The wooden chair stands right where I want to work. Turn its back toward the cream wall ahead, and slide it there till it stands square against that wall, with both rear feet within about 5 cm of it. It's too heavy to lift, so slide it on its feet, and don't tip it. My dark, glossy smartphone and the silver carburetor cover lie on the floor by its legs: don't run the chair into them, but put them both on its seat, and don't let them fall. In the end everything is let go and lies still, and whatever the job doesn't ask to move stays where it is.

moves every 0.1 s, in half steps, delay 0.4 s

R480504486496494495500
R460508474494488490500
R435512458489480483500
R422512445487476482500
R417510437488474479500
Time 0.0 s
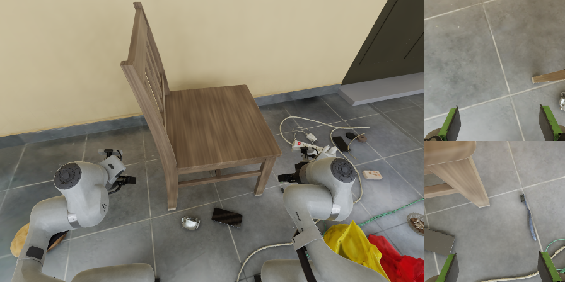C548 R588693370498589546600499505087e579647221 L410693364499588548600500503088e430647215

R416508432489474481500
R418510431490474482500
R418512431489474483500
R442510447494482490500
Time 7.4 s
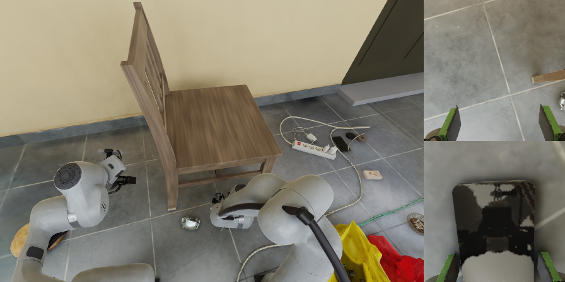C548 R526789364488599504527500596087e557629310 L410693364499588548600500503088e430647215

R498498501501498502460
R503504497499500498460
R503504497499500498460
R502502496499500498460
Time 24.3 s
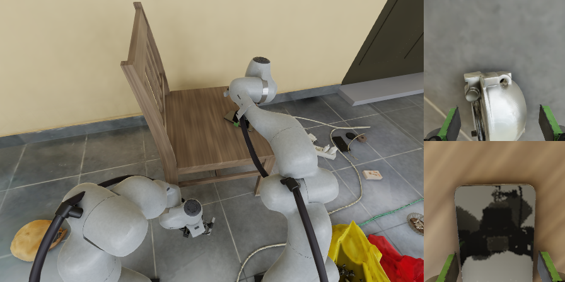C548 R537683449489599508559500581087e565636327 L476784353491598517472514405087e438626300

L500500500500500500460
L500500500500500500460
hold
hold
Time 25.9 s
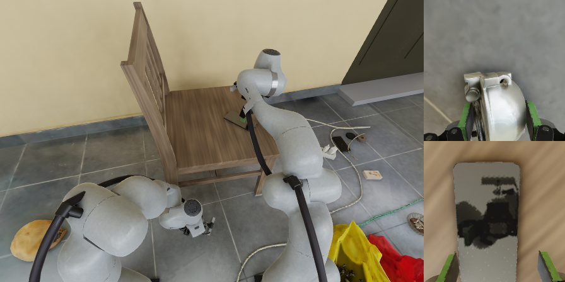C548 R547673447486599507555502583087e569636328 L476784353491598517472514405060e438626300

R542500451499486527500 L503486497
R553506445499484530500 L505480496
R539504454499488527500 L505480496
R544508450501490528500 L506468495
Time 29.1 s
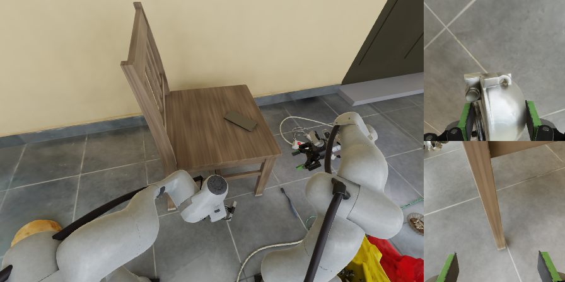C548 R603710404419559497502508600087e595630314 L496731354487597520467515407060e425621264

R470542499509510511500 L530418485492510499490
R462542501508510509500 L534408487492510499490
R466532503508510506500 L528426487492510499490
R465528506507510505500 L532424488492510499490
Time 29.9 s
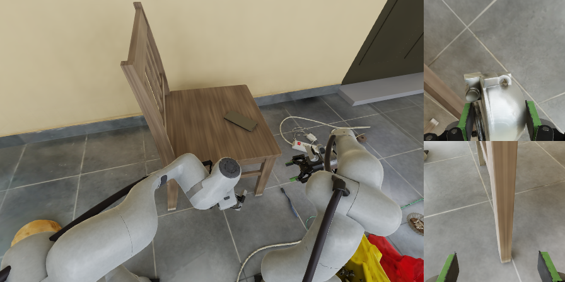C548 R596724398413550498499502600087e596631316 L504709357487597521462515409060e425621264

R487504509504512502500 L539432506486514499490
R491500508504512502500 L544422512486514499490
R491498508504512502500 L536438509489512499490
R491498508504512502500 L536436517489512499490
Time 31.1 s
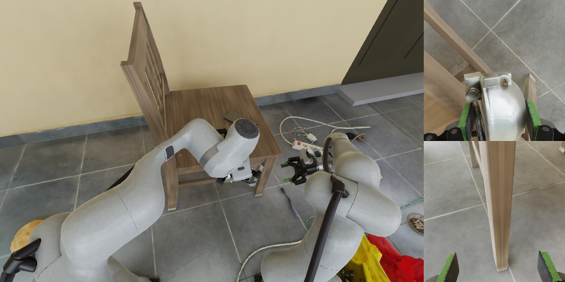C548 R592727399413548503503500600087e594630315 L516679368490597520454513412060e433621276

R501504502 L519452560494518500490
R501504502 L520446570496518501490
R501504502 L515456555496516501490
R501504502 L515460561496516501490
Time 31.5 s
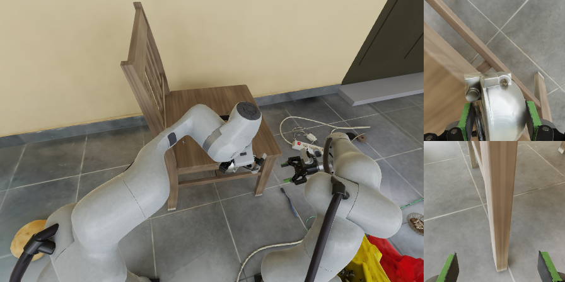C548 R591727399413549503503500600087e594630314 L519672376493598519450513414060e437622283

R501504502 L516462568496518501490
R501504502 L515460574497520500490
R501504502 L516464584496520498490
L515470589496520498490
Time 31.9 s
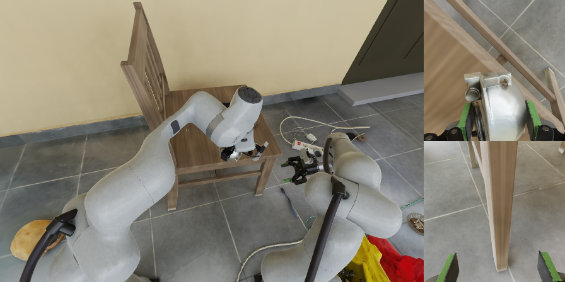C548 R591727399413549503503500600087e594630314 L521667386494598519447513416060e441624291

L515476582496518498490
L514490572496518498490
L512498558496516498490
L508504543497514500490
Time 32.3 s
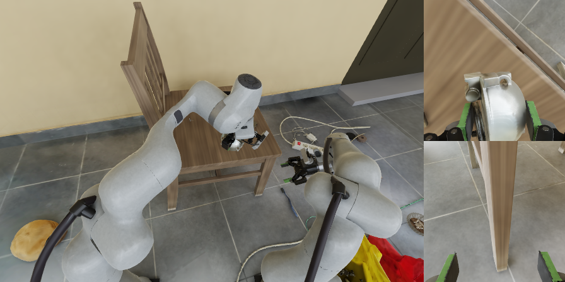C548 R591727399413549503503500600087e594630314 L523663398496598520442514420060e446628300

R501498504 L504502533497514500490
L501496523497514500490
L498496513497512500490
L497498505497510500490
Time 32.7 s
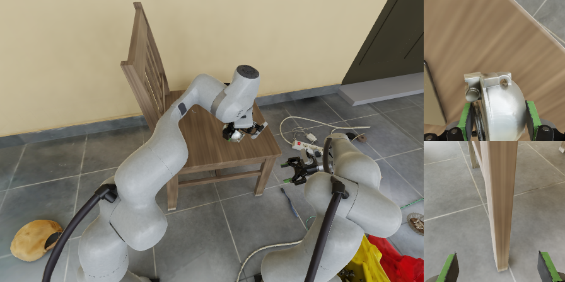C548 R591727399413548503503500600087e594630314 L525665408498598520439514422060e450633309

L497502503498510501490
L498504501500510500490
L497506503500510500490
L497506500500512500490
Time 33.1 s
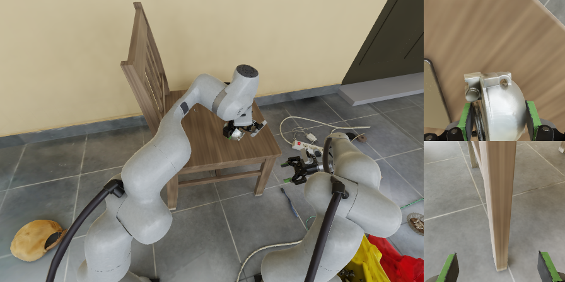C548 R592727400413549503503500600087e594630315 L525667412498598519438514422060e452635312

L494502500500510500490
L495498497500510500490
L493494495500510500490
L495494494500510500490
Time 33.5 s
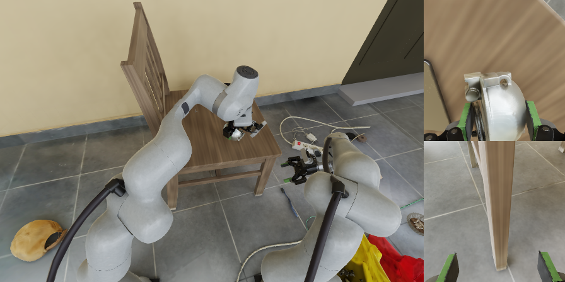C548 R592727400413549503503500600087e594630315 L526669413498598519438514423060e452635313

L495494494500510500490
L495494494499508498490
L495494491
L497494490
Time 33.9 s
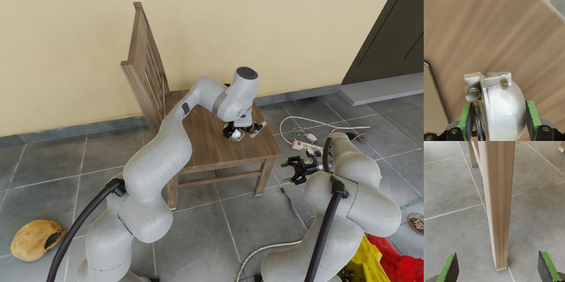C548 R592727400413549503503500600087e594630315 L526669413498598519437514423060e452635313

L498496488
L501498492
L502500493
L503502497
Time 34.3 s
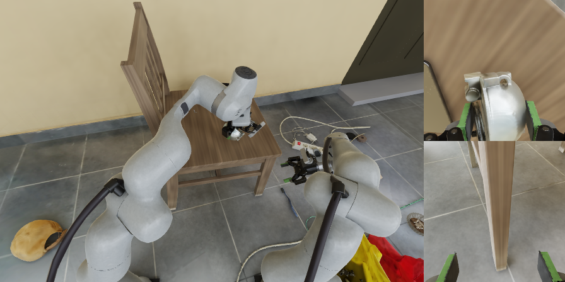C548 R592727400413549503503500600087e594630315 L525669414499598519435514425060e451635313

L504502499
hold
hold
hold
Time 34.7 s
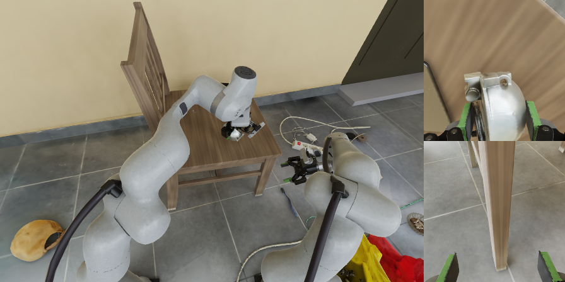C548 R592727400413549503503500600087e594630315 L525668412499598519434514426060e451634312

hold
hold
hold
hold
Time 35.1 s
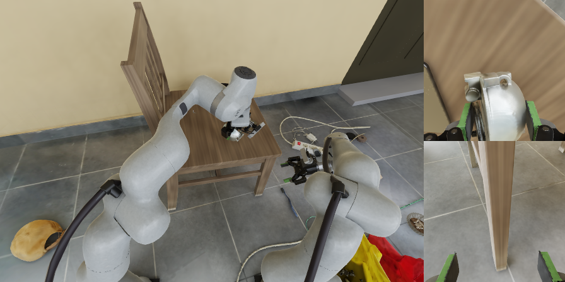C548 R592727400413549503503500600087e594630315 L525669412499598519435514426060e451634312

L501512502
L501524502
L500536503
L497544500
L495542497
L494538492
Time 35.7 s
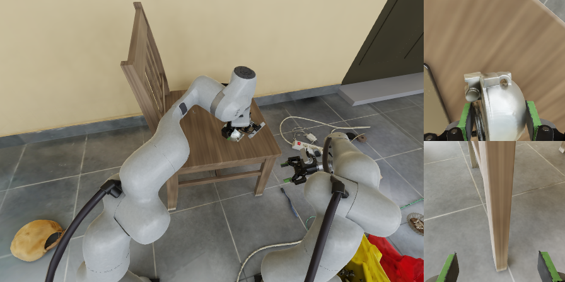C548 R591727400413549503503500600087e594630315 L525669412500598519435514426060e451634312

L491528489
L491520489
L491510489
L491504489
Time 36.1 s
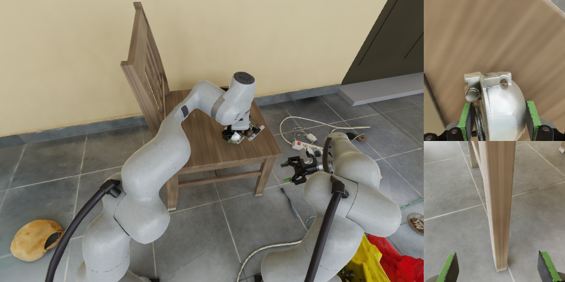C548 R591727400413549503503500600087e594630315 L526676414500598518434514426060e450634312

L492500491
L492498491
L494498492501498502528
L494500492501498502528
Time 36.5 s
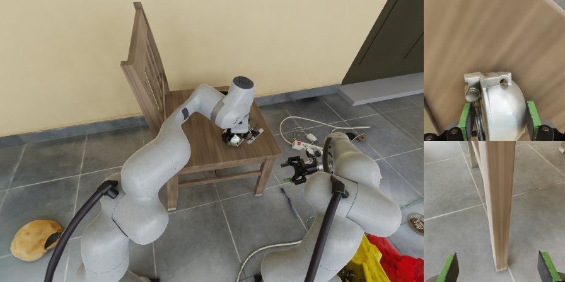C548 R592727400413549503503500600087e594630315 L526679413500598518434514426060e449633311

L495500494501498502528
L496500495501498502522
L497502497500498500508
L498504501
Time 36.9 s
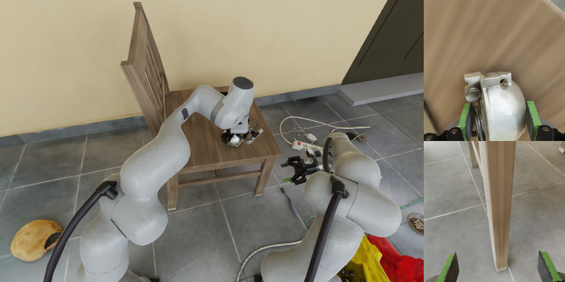C548 R592727400413549503503500600087e594630315 L526678413500598519434514426067e449633310

L500506503
L500504503
hold
hold
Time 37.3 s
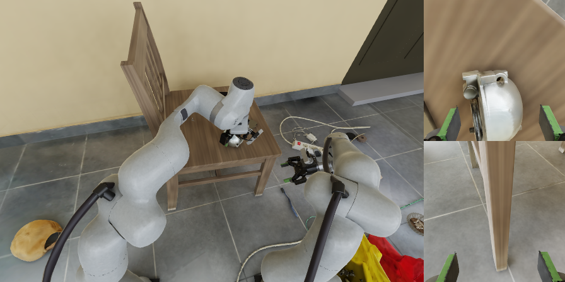C548 R592727400413549503503500600087e594630315 L525678412500598519434514426088e448632309

hold
hold
hold
hold
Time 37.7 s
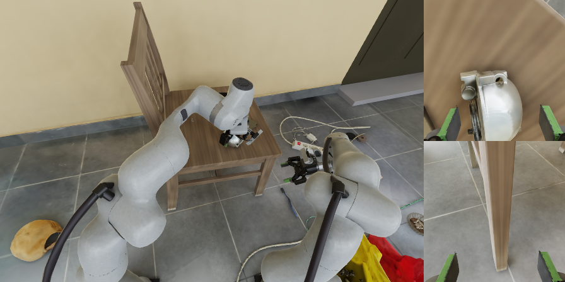C548 R592727400413549503503500600087e594630315 L525678412500598519435514426088e448632309

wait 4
L502476499500498500500
L500454497
L494418484506486498500
L487392469509476498500
L480394454513464497500
L471406444517458496500
L462432440520454496500
L451454439521452497500
L445474442521452497500
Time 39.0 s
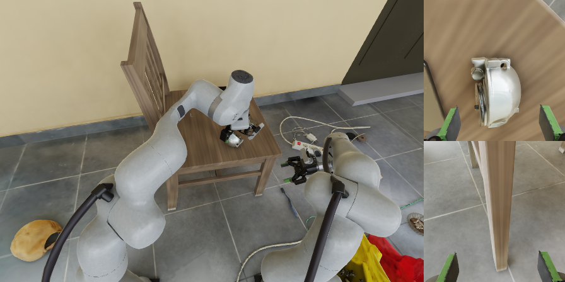C548 R592727400413549503503500600087e594630315 L525666410502597522443519420088e447631306

L442482444526452496500
L441488446526452496500
L441490446527452495500
L441492446528454492500
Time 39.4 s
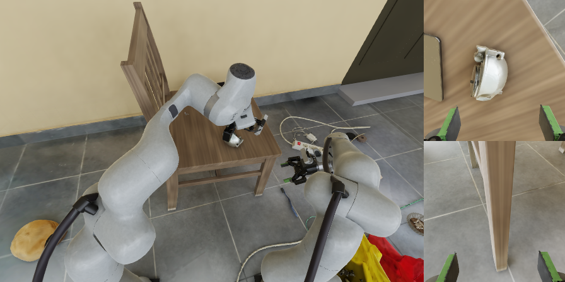C548 R592727400413549503503500600087e594630315 L522655401502596529465528411088e443626297

L441492446528454489500
L441494446528456489500
L439492447528456489500
L439492447528456487500
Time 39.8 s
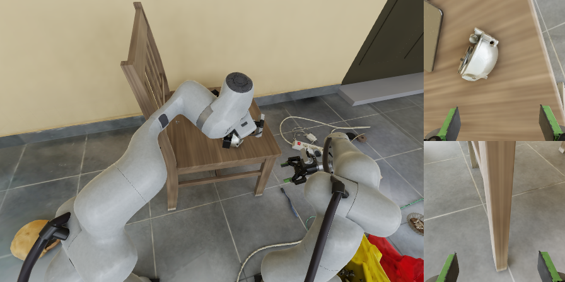C548 R592727400413549503503500600087e594630315 L517652394500592538491538408088e436622284

L440492448528456487500
L437492451530456485500
L437490454530458485500
L434490456528458484500
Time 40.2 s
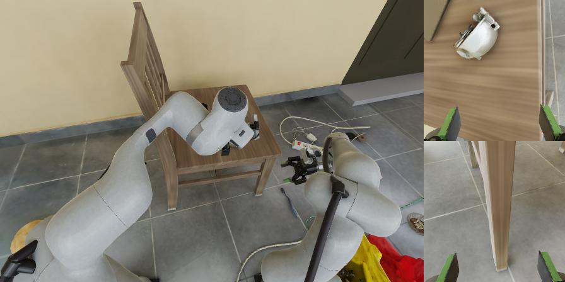C548 R592727400413549503503500600087e594630315 L510651386499588547517546413088e429621271

L434490456530458483500
L432490458530458483500
L431490459530458483500
L431488459531458481500
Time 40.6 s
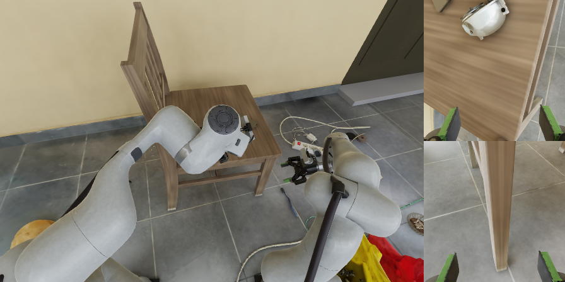C548 R592727400413549503503500600087e594630315 L504649379498584554541550424088e424623259

L429488460530460480500
L429488460530460480500
L428488462530460480500
L429488460530460477500
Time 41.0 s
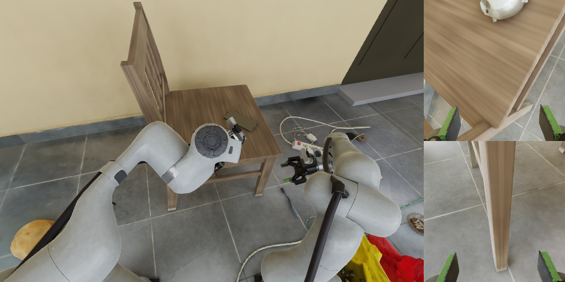C548 R592727400413549503503500600087e594630315 L497648372497579562563549440088e419626247

L431490462530460477500
L431490462530462477500
L431492462529462475500
L431492462530462474500
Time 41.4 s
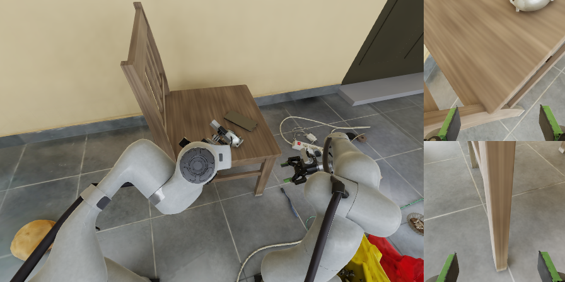C548 R592727400413549503503500600087e594630315 L489647366495573569581543460088e416632234

L431494462529464473500
L432496466529464473500
L432500469528466471500
L431504477528466468500
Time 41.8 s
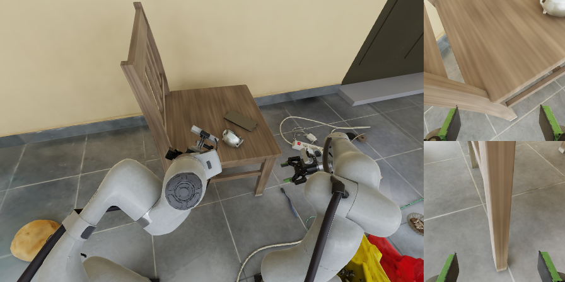C548 R592727400413549503503500600087e594630315 L480646361492565575593533481088e414640223

L432510485528468468500
L438516498525474474500
L447518508521478482500
L456518513515484487500
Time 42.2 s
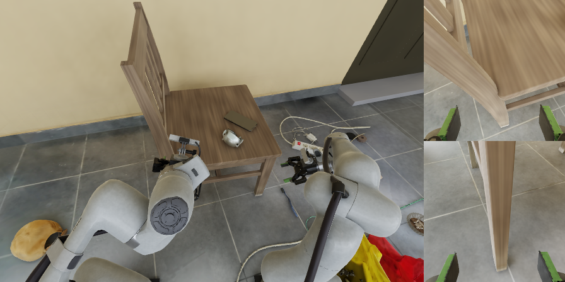C548 R592727400413549503503500600087e594630315 L472646358489558581599517501088e414650213

L469514513512488492500
L479510512507492496500
L486506512507496499500
L489504512506498500500
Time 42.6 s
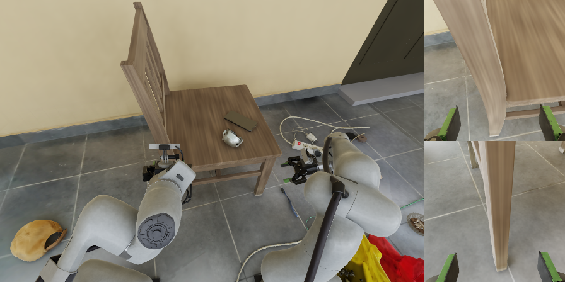C548 R592727400413549503503500600087e594630315 L464648359487552585599503514088e416657207

L489502512506498500500
L489504512
L489504515
L491502511
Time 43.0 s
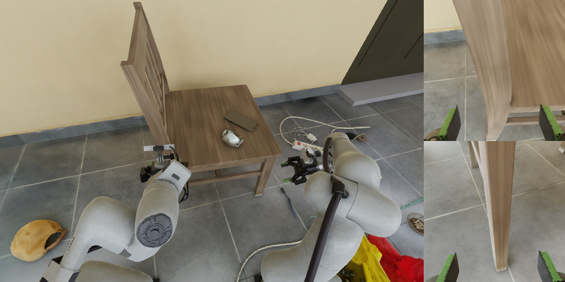C548 R592727400413549503503500600087e594630315 L462651361486550585599500517088e419658206

L494498508
L495496504
L497494503
L497494503
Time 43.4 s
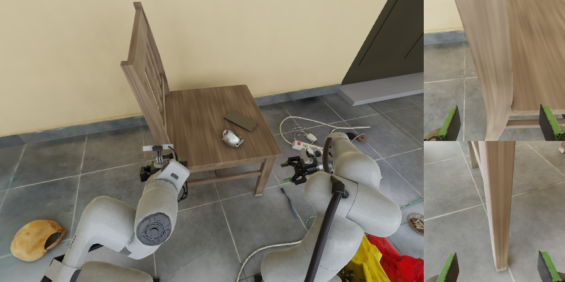C548 R592727400413549503503500600087e594630315 L461652363486550586599498517088e420658206

L497494503
L497494503
L498496501
hold
hold
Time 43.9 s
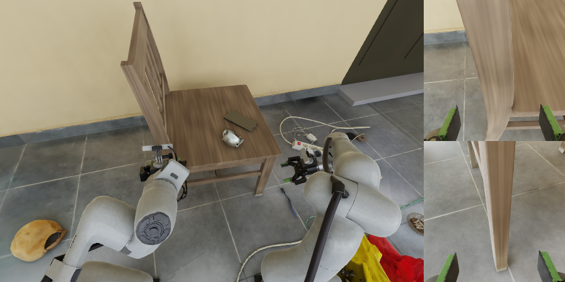C548 R592727400413549503503500600087e594630315 L461652363486549586598498517088e420658206

hold
R484508500 L497506515
R470516499 L493516532
R450528500 L489528552
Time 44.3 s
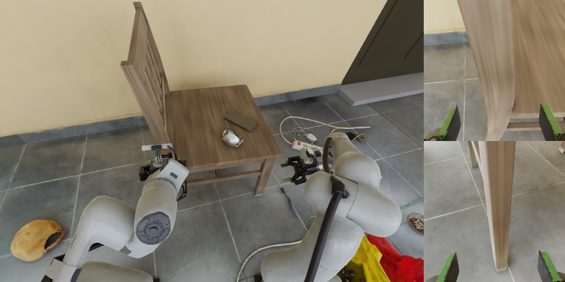C548 R592727400413549503503500600087e594630315 L461652363486549586598498517088e421658206

R436538502 L487540568
R426544503 L488544576
R424544504 L491544576
R444532503 L495532556
R452526502 L499526548
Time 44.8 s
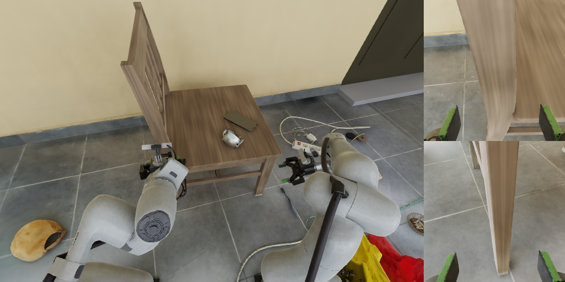C548 R587730400412548501502501600087e593630315 L459654368485548587598498518088e424656207

R460522502 L501520538
R463520503504504499500 L502516533
R466520503 L502514530
R469520503 L502514524
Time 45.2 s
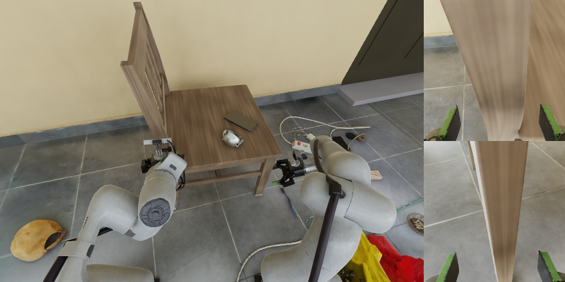C548 R577735400412548500502502600087e591630316 L457659377485548586598499518088e429651211

R473518502504502499500 L503512521
R476516502507502499500 L504510520
R483512504507502499500 L503508516
R484512503507502499500 L503508513
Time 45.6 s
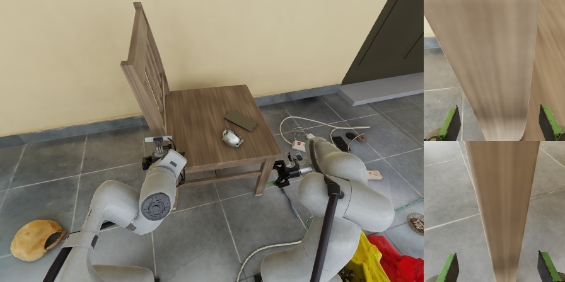C548 R572737400412548501502503600087e590630316 L456661380485548586598499517088e431648214

R483512504507502499500 L505506512
R481514503507502499500 L505504509
R484512503507500499500 L505504509498500501460
R488510502507500499500 L505504509498498501460
